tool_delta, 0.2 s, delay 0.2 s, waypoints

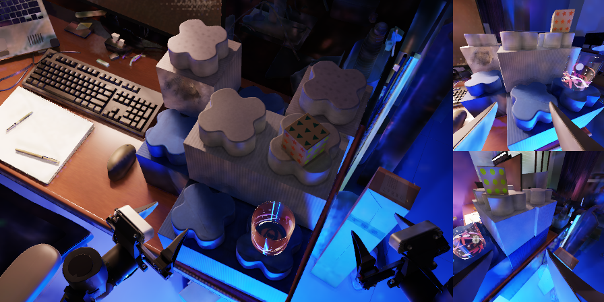R 266 704 276, -35 18 92, 93 -1 36, 88. L -121 746 311, 67 11 74, 74 -1 -67, 83. Camera 994, -1 85 53, 100 1 0

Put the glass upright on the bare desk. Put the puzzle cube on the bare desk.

R556487519514502499500 L509558516505500500501
